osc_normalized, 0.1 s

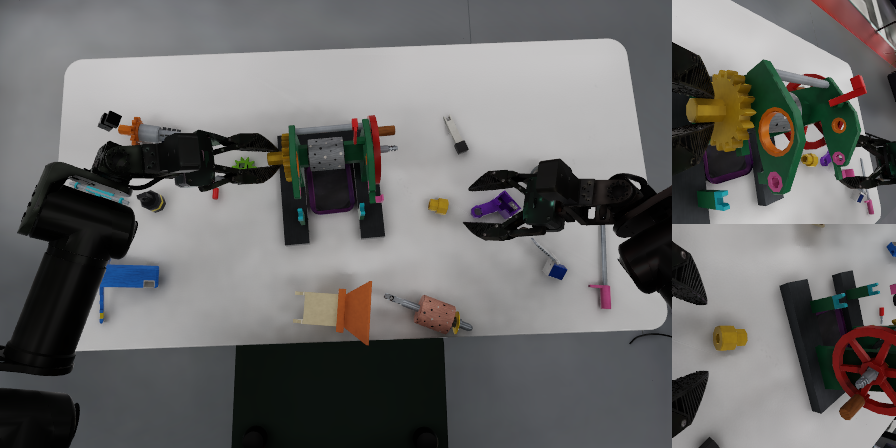R 448 -249 52, 15 71 -69, 97 -24 -4, 62. L 528 102 123, 19 -80 -56, -97 -6 -23, 22. Camera 284 -8 867, 17 1 -99, -3 -100 -1

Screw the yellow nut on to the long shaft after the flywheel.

[0.004, 0.013, -0.013, -0.015, -0.026, 0.019, -0.33, 0.000, 0.000, 0.000, 0.000, 0.000, 0.000, 0.83]
